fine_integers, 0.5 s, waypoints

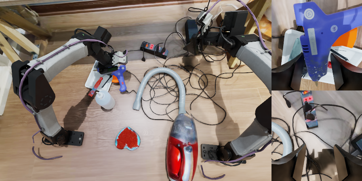R 507 -205 160, 46 73 -51, 85 -53 0, 57. L 384 204 63, 3 -34 -94, -99 -10 1, 53. Camera 58 -3 720, 31 7 -95, 9 -99 -4
50685,-20478,15993,-20819,-11469,-11835,5696,38373,20377,6278,21374,-19243,3731,5287

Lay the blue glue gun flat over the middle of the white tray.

50668,-20455,15997,-20822,-11455,-11828,5776,40966,25545,8231,21488,-19199,3518,1212
